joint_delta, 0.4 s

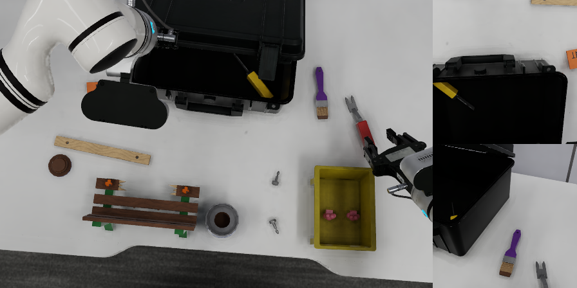R joints -6 114 -90 -80 57 41 -53, 397 -246 95, 65 31 -69, 44 -90 1, 36. L joints -65 -98 112 73 -41 -86 134, 483 129 235, 39 -1 -92, 3 100 0, 32. Camera 156 3 975, 23 2 -97, 10 -99 0

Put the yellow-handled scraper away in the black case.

R488502507483466514530499 L500500500500500500500468
